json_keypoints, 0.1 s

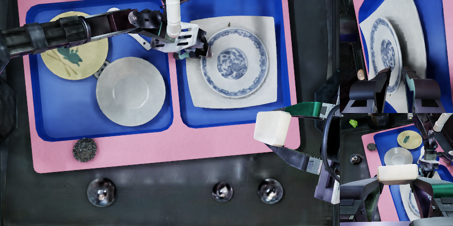R -29 -156 361, 18 74 -64, 97 -24 0, 36. L 129 -91 60, -18 -76 -62, 10 61 -78, 15. Camera -2 0 859, -1 -1 -100, 0 -100 1
{"right": {"points": [-50.9, -245.7, 437.9, -55.9, -149.8, 360.8, -1.8, -163.1, 360.9]}, "left": {"points": [151.5, 0.7, 134.6, 131.2, -80.0, 46.3, 127.7, -101.7, 74.1]}}

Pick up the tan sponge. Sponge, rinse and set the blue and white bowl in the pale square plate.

{"right": {"points": [-50.9, -245.8, 438.0, -38.6, -154.1, 360.9, -19.2, -158.9, 360.9]}, "left": {"points": [153.4, 20.5, 153.4, 135.5, -60.4, 64.7, 131.1, -82.6, 93.3]}}
